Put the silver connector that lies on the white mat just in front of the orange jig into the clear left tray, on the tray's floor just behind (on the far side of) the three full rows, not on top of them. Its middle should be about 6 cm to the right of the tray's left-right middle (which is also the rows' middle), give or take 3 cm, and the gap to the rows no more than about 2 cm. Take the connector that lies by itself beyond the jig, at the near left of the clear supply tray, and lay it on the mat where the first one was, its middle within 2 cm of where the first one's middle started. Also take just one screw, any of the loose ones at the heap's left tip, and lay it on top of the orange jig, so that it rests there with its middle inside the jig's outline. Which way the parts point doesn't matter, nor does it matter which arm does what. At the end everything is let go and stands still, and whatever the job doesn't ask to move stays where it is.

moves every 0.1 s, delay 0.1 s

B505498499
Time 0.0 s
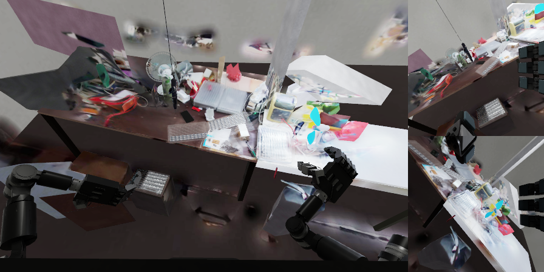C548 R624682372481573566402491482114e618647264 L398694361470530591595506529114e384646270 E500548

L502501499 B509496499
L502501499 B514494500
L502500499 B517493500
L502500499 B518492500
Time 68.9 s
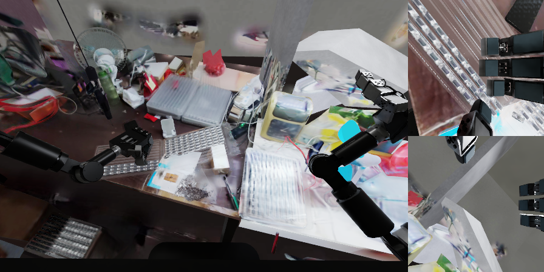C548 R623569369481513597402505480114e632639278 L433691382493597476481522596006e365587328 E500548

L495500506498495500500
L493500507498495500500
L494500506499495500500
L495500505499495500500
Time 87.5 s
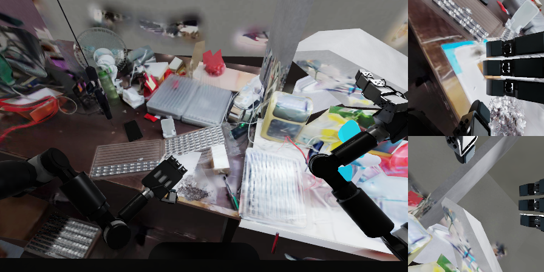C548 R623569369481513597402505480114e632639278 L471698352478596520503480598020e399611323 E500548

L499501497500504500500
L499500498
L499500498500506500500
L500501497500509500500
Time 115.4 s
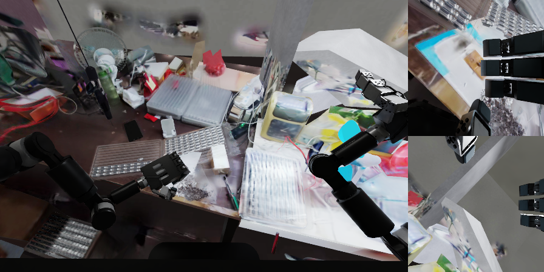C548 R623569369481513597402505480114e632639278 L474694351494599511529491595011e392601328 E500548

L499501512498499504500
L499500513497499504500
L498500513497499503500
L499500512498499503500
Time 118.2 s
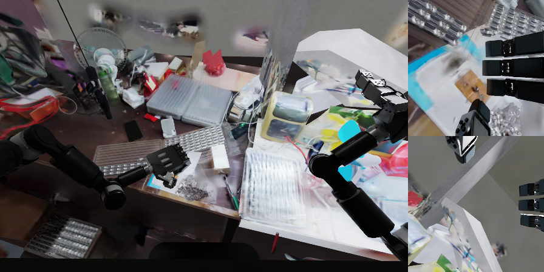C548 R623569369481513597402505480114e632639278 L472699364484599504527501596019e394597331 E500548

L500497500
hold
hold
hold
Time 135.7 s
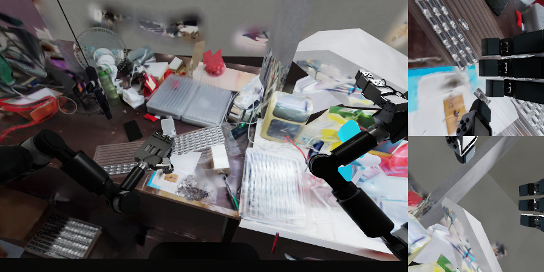C548 R623569369481513597402505480114e632639278 L463688376496600506475494597007e399600329 E500548

L502500489500504501500
L502501487500505502500
L502501487500505502500
L503500487500505502500
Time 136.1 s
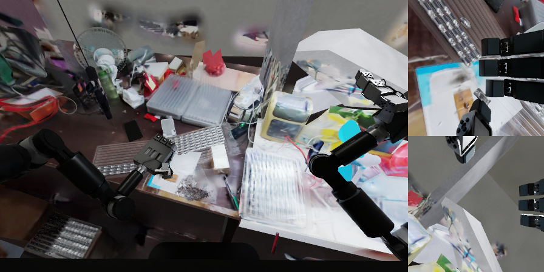C548 R623569369481513597402505480114e632639278 L464688370494600506483493598007e398600329 E500548

L503500487501505502500
L502501488501505501500
L502502488500505501500
L502504487500504502500
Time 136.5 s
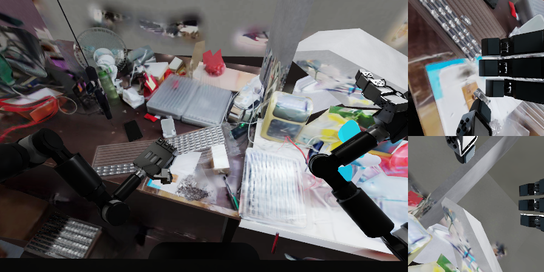C548 R623569369481513597402505480114e632639278 L465689365492599508490492599007e398599330 E500548

L502504487500504502500
L503504487500505502500
L503504488500505502500
L502503491500503501500e495504498
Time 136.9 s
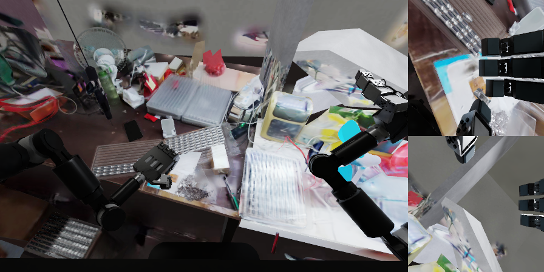C548 R623569369481513597402505480114e632639278 L465690360490599509497491600007e398600329 E500548

L501506494e496508497
L501508497
L500509497
L500508498
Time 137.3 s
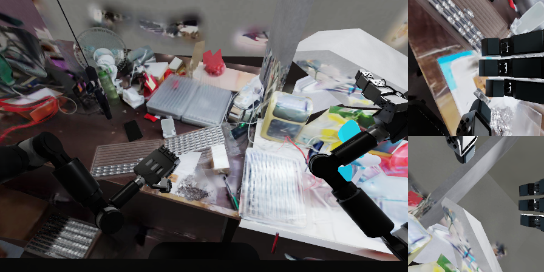C548 R623569369481513597402505480114e632639278 L465693358489599509498491600007e397602328 E500548

L501507498
L501507498
L501505498
L500505499
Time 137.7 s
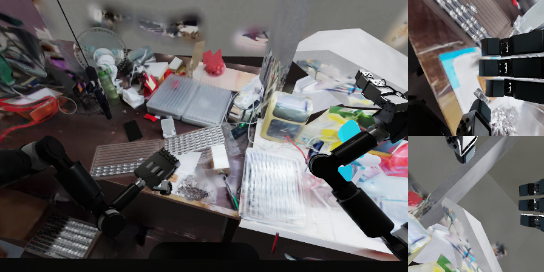C548 R623569369481513597402505480114e632639278 L466695357489599509498491600007e398604327 E500548

L500505500
L500505500
L501504499
L501504499
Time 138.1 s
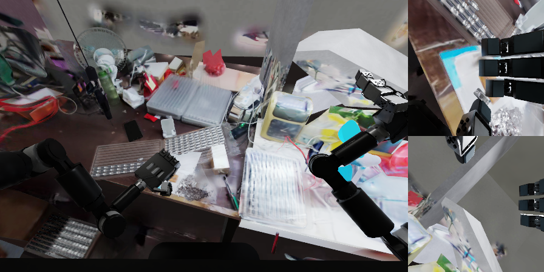C548 R623569369481513597402505480114e632639278 L466697357489599509498491600007e399605326 E500548

L500504500
L500503500
L500502500
L500502500
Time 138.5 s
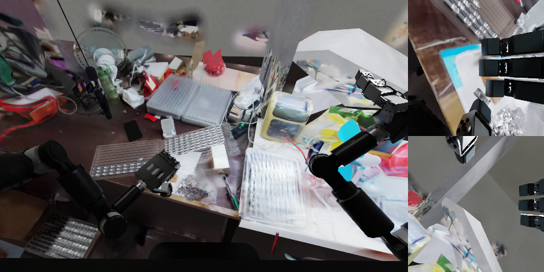C548 R623569369481513597402505480114e632639278 L466699357489599509498491600007e399607326 E500548

L500502500
L501503500
L501502500
L500502500
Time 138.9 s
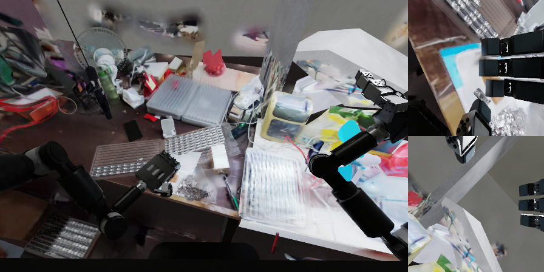C548 R623569369481513597402505480114e632639278 L466699357489599509498491600007e399607325 E500548

L500500501500500500513
L500498502500500500513
L500497502
L500497501
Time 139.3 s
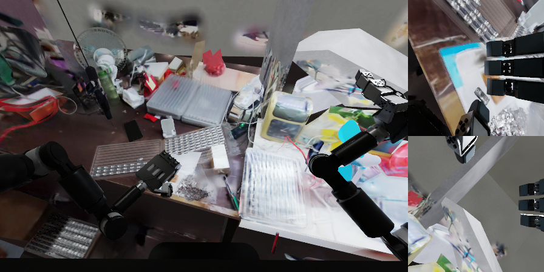C548 R623569369481513597402505480114e632639278 L466699357489599509499491600020e399607325 E500548

hold
hold
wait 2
L500492500
L500484500
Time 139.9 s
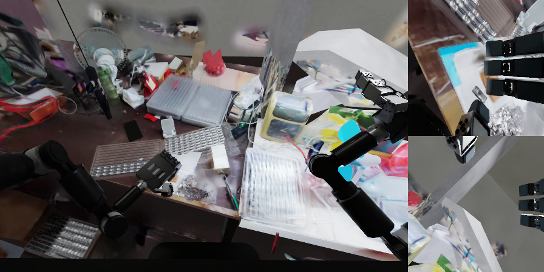C548 R623569369481513597402505480114e632639278 L467698357490599508499491600019e399606326 E500548

L500475498
L500468497
L500465491
L500465483
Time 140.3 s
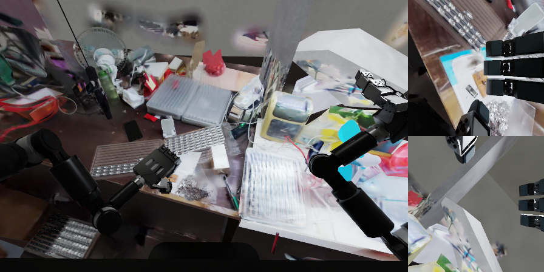C548 R623569369481513597402505480114e632639278 L467685354489599509499491600019e397598330 E500548

L500472480
L501479480
L500485483e496500500
L500489486e495502499
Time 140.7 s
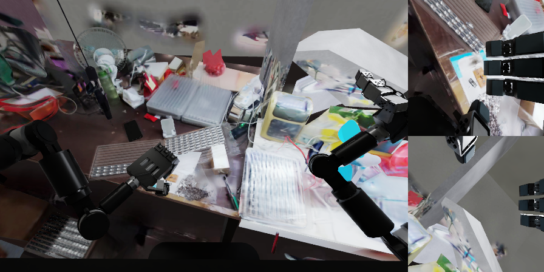C548 R623569369481513597402505480114e632639278 L466676347489599509499491600019e395594332 E500548

L500495493
hold
hold
hold
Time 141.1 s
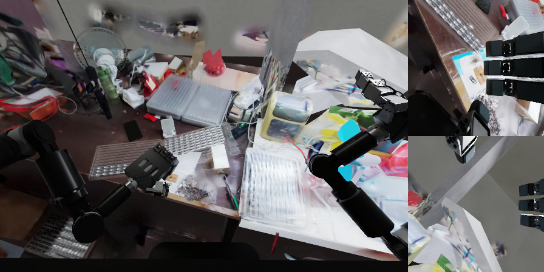C548 R623569369481513597402505480114e632639278 L467673345490599509499491600019e394594331 E500548

B496500500
B491500500
B486500500
B482500500
B481500500
B480500500
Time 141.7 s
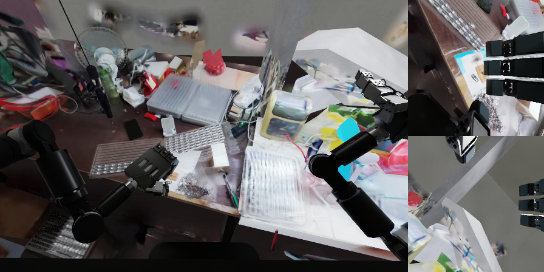C547 R619568370482513597402505481114e627638279 L462673347490599509500491600019e390593335 E500548

B480500500
B480500500
B485500500
B491500500
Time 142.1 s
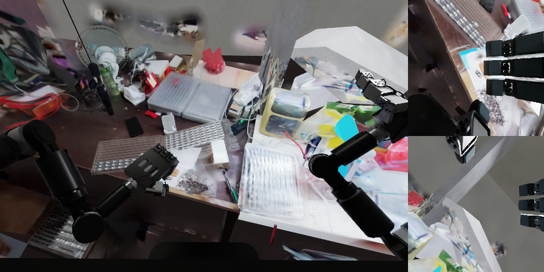C549 R619572367480513597402505479114e628643278 L462677342490599508498491600019e390597330 E500548

hold
hold
hold
hold
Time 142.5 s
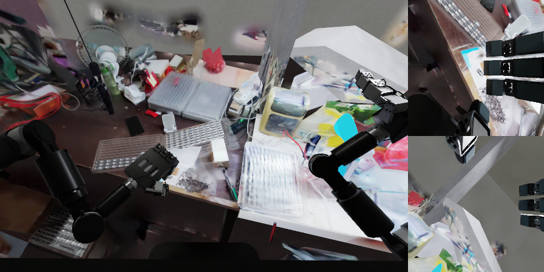C548 R622570370480513597402505480114e631640279 L466674345490599508499491600019e393594332 E500548

hold
hold
hold
hold
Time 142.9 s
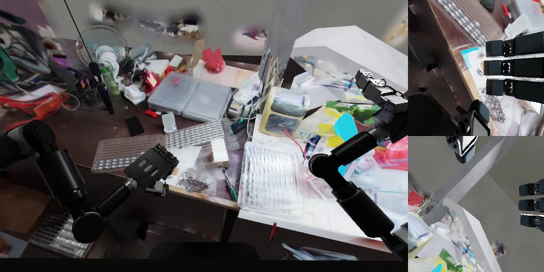C548 R622570370480513597402505480114e631640279 L466674345490599508499491600019e393594332 E500548

hold
hold
hold
hold
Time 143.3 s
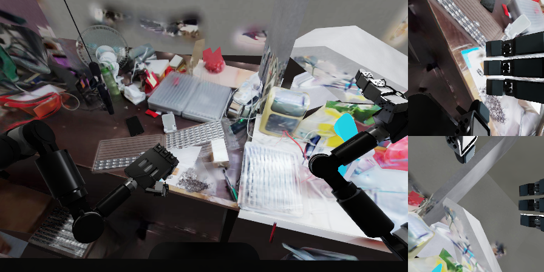C548 R622570370480513597402505480114e631640279 L466674345490599508499491600019e393594332 E500548

hold
hold
hold
hold
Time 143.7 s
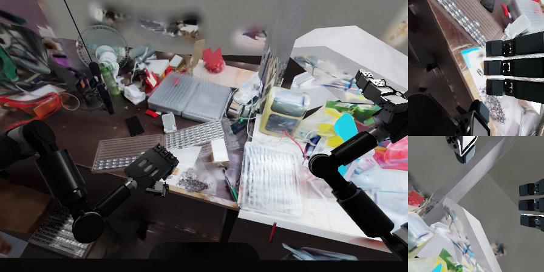C548 R622570370480513597402505480114e631640279 L466674345490599508499491600019e393594332 E500548

done
